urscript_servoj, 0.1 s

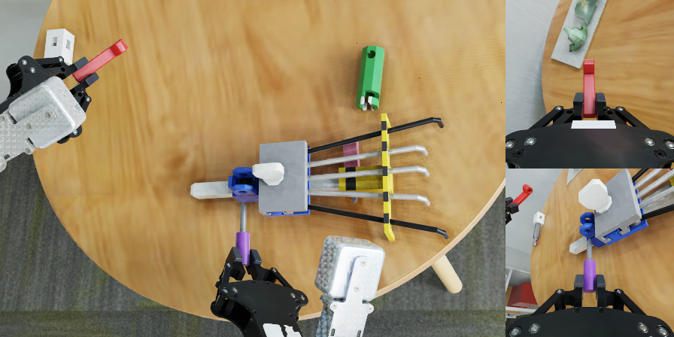R joints 33 34 -85 -96 96 -25 -23, 416 18 41, 73 50 -46, 5 -71 -70, 12. L joints -68 48 99 -86 -34 20 6, 591 192 109, 76 -24 -61, -64 -42 -64, 11. Camera 309 -208 715, 28 31 -91, 10 -95 -29
servoj([0.5803, 0.5934, -1.4905, -1.6786, 1.6791, -0.4347, -0.4036]) # right
rq_move(211) # right
servoj([-1.1877, 0.8457, 1.7265, -1.4955, -0.5936, 0.3543, 0.1032]) # left
rq_move(214) # left

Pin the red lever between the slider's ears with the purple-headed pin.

servoj([0.5830, 0.5924, -1.4892, -1.6804, 1.6790, -0.4336, -0.4054]) # right
rq_move(255) # right
servoj([-1.2443, 0.8603, 1.7900, -1.5052, -0.4636, 0.3009, 0.0192]) # left
rq_move(255) # left
